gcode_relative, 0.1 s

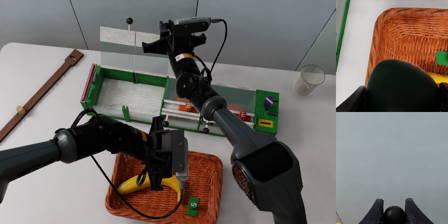R 592 41 215, 88 41 -23, 39 -91 -14, 18. L 250 -21 161, 11 -51 -86, -99 -11 -6, 56. Camera 20 -35 939, 41 5 -91, 12 -99 0

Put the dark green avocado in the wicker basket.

T1 G91 G1 X0.0 Y0.0 Z0.0 A0.0 B0.0 C0.0 S10.9
T2 G91 G1 X-1.9 Y-6.0 Z-8.8 A0.0 B0.0 C-0.7 S42.7
